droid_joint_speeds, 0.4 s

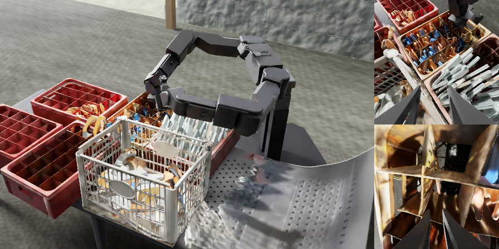R joints -97 6 121 -62 38 74 -64, 506 -104 148, -25 -15 -96, 42 87 -25, 17. L joints 97 -58 -88 73 98 -55 -53, 508 271 369, 29 -69 -67, -94 -34 -7, 39. Camera 540 1632 1198, -8 -82 -56, -99 10 0

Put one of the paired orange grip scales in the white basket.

[0.01, 0.00, -0.01, -0.01, 0.01, 0.01, 0.00, 0.83, 0.00, 0.00, 0.00, 0.00, 0.00, 0.00, 0.00, 0.60]
